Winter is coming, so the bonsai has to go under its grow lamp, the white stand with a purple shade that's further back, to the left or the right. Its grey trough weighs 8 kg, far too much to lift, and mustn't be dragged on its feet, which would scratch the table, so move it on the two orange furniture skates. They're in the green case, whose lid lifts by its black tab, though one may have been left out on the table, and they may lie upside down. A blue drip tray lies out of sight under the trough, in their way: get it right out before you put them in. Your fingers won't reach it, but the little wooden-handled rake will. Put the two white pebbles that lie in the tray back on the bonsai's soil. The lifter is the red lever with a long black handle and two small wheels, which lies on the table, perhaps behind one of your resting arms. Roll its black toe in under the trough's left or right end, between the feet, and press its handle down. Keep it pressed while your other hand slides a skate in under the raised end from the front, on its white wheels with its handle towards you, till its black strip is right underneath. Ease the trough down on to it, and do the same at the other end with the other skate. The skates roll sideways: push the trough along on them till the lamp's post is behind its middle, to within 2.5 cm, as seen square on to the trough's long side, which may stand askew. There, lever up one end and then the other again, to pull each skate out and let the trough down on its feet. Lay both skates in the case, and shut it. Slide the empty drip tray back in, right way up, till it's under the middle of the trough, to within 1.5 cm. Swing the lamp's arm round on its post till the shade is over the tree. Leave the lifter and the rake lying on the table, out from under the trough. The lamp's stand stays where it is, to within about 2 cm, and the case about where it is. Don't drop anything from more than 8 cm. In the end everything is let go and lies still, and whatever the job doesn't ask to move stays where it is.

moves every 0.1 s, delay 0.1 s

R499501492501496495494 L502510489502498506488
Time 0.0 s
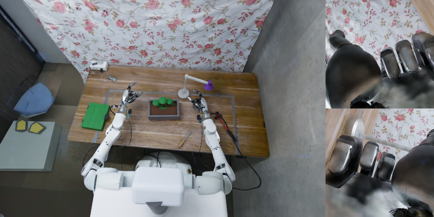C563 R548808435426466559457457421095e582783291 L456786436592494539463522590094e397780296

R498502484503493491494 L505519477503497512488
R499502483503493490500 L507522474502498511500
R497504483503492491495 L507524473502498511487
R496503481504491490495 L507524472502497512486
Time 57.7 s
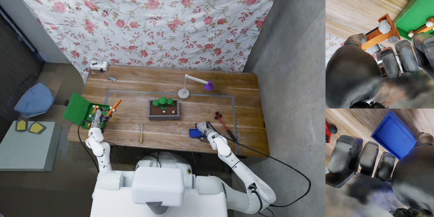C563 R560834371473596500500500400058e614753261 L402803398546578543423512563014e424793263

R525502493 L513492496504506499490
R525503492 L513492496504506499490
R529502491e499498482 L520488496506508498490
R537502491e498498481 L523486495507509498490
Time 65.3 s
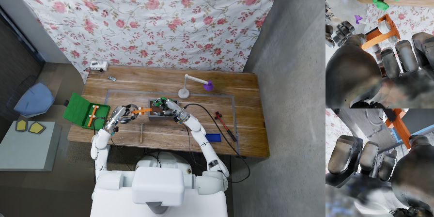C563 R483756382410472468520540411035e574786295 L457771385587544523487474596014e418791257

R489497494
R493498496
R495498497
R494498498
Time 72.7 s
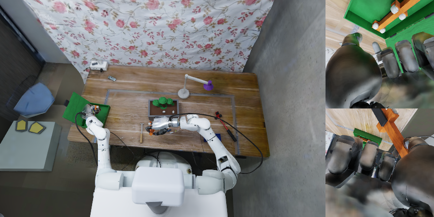C563 R478797359448580471582537456014e588777299 L373815414519589542406504534029e413790286

R502516494514496488490 L477516515489485502500e495486549
R501515493514495488490 L478514516489485503500
R501515493513495488490e502497503 L485519515491488503500
R501516494514496488490 L489526513492490502500
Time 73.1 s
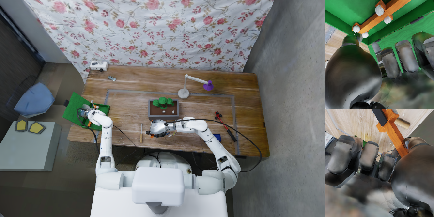C563 R479804357465593484590528466014e588776300 L363823417507595531401504512029e414786302

R501510496509497493490 L496519508495494500500
R500511494508497493490 L502505506e513498512
R503518496512496490490 L500497504e512501505
R502521492514494489490 L503501502
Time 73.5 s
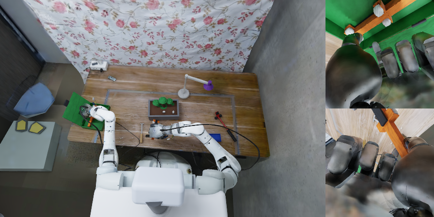C563 R481810357480598498595519474014e588776300 L360828419504597525400502505029e418783311

R502523490514494489490 L502502501
R502526491514494489490
R501528492514494490490
R500531495513493491490
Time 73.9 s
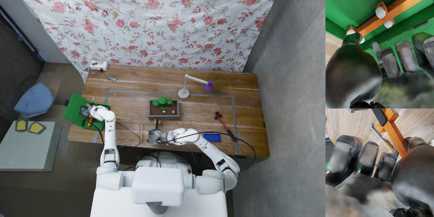C563 R483821356498598519598506483014e587778297 L361829419505597526400504505029e420783312

R500531497512493492490 Le509502501
R500522497508495495490 Le510502501
R499518497504497498490 L503502500
R500517500503498498490
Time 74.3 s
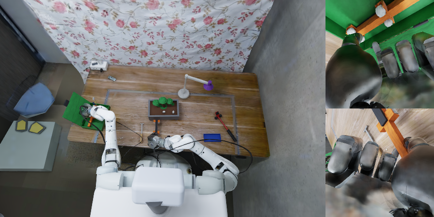C563 R484831356506594533600497491014e586780294 L361829420505597526400503505029e421783312

R501517501
R499513501502499499490
R500509502
R499508499
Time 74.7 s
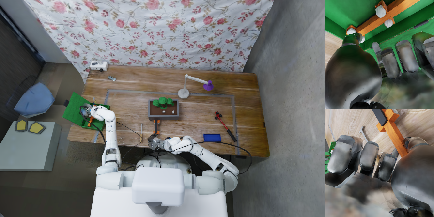C563 R485837357508593537600495492014e586780293 L361829420504597526400503505029e422783312

R499508499
R499508499
R499508499 Le506501501
R500508499 Le507501501
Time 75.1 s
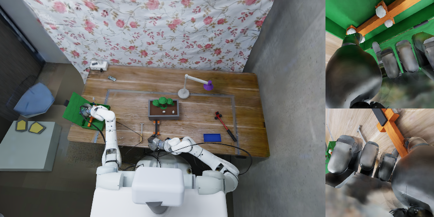C563 R484840357507593537600495493014e587780293 L361828420504597525400503505029e422783312

R500505499
R499502499500500500520
R499501500500500500520
R499501500500500500513
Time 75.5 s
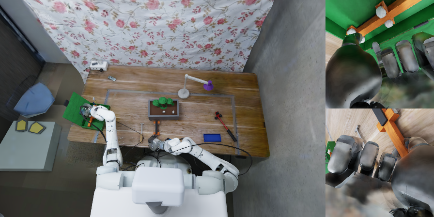C563 R485841357508593537600495493021e587781292 L361829420505597526400504505029e423784312

hold
hold
hold
hold
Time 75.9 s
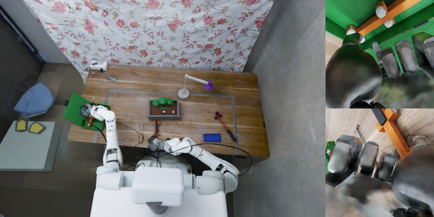C563 R484841357508593537600495493029e586781292 L361829420505597526400503505029e424784312

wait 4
L499509500
L499516500
L501520498
L501517498
L500514498
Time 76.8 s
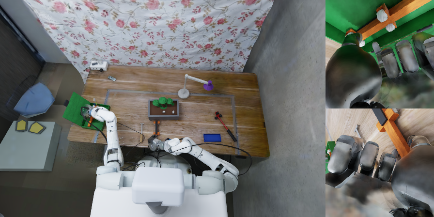C563 R484841357508593537600495493029e586781292 L361833420504596526400503505029e425784312

L500512498
L500509499
L500509499
L500509499
